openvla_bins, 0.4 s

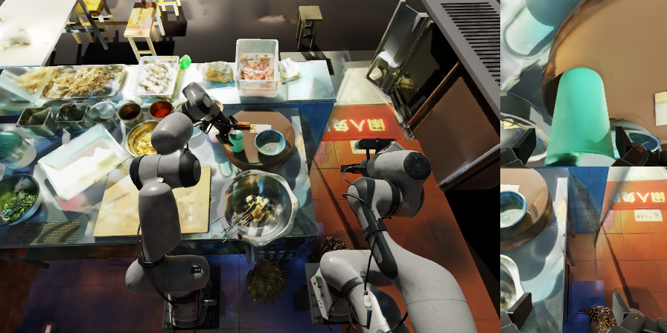R 399 9 983, -2 2 100, 100 0 2, 89. L -72 -138 1328, 57 61 56, 38 -79 47, 89. Camera 1249, 0 -50 -87

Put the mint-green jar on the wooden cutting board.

128 128 128 128 128 128 255 128 128 128 128 128 127 140
